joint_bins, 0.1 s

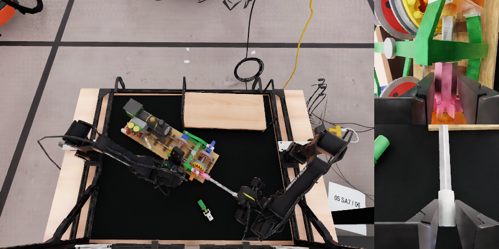R joints 54 102 57 -41 39 84, -178 -193 63, 35 54 -77, 85 -53 1, 15. L joints -20 109 58 -10 -38 28, -35 43 61, 46 -57 -69, -60 37 -71, 20. Camera -297 6 1043, 41 1 -91, 1 -100 -1

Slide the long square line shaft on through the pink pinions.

126 128 128 130 128 126 0 128 128 128 128 128 128 22
